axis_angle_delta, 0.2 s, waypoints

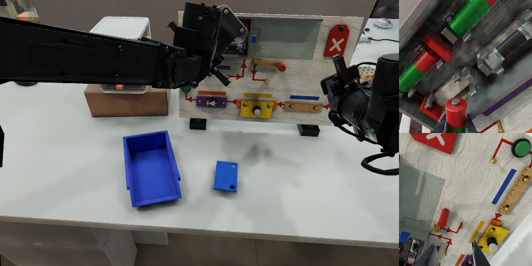R 409 -207 221, 96 5 -27, -22 -47 -85, 30. L 530 50 236, 96 -4 -27, -22 -71 -67, 15. Camera -30 33 483, 74 3 -67, 5 -100 1

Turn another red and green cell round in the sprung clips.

right rotation: -0.21 0.98 -0.03 0.1; gripper: 3.0
left position: 0.0 0.1 0.7; rotation: -0.97 0.02 0.25 32.5; gripper: 0.0
